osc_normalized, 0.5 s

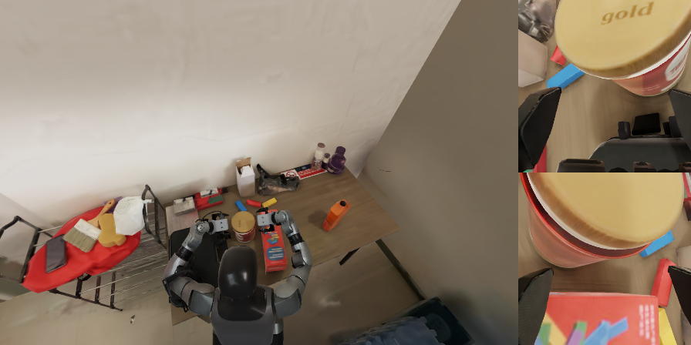R 375 -44 131, 22 69 -69, 89 15 43, 82. L 348 110 135, 44 -65 -62, -88 -17 -44, 82. Camera -127 -39 1082, 66 0 -75, 2 -100 1

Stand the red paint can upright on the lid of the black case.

[-0.052, 0.200, -0.096, 0.034, -0.020, 0.061, -1.00, -0.001, -0.199, -0.101, -0.032, -0.023, -0.072, -1.00]
